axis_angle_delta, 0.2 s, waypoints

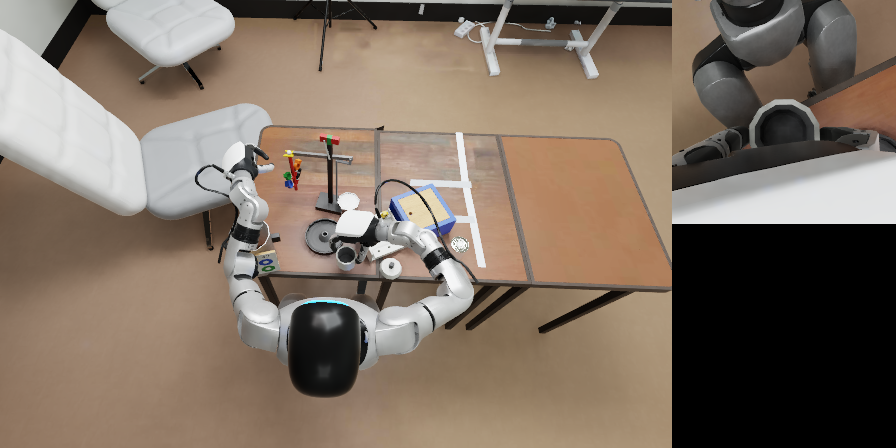R 269 -39 98, -38 19 -91, 45 90 0, 59, tips -20 98 174, -21 170 178, -20 111 95, -39 113 88, -57 125 83. L 495 193 225, 47 -60 -65, 82 57 6, 19, tips 5 119 168, 5 150 170, 13 112 98, 34 115 95, 53 125 92. Camera -173 -20 1067, 49 1 -87, 4 -100 0

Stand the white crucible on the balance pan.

right position: 2.8 0.9 3.5; rotation: 0.13 -0.05 -0.99 11.0; gripper: 4.7; thumb: 0.0 0.0 0.0; little: 0.0 0.0 0.0
left position: 0.0 0.2 0.2; rotation: -1.00 -0.06 -0.02 1.1; gripper: 2.6; thumb: 0.0 0.0 0.0; index: 0.0 0.0 0.0
